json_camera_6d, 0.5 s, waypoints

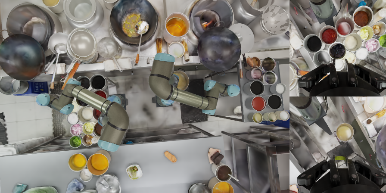R 548 -24 1125, -2 4 100, 47 -88 5, 36. L -618 29 1090, -3 4 100, -38 92 -5, 36. Camera 1349, 3 -4 -100
{"right": {"position": [0.548, -0.024, 1.125], "rotation": [-0.884, -0.467, 0.001, 0.466, -0.883, 0.048], "gripper": 0.036}, "left": {"position": [-0.618, 0.029, 1.090], "rotation": [0.924, 0.381, 0.015, -0.380, 0.924, -0.046], "gripper": 0.036}}

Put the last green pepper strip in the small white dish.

{"right": {"position": [0.508, 0.180, 1.115], "rotation": [-0.604, -0.797, 0.017, 0.796, -0.603, 0.048], "gripper": 0.037}, "left": {"position": [-0.561, -0.145, 1.099], "rotation": [0.736, 0.677, -0.001, -0.676, 0.736, -0.046], "gripper": 0.027}}
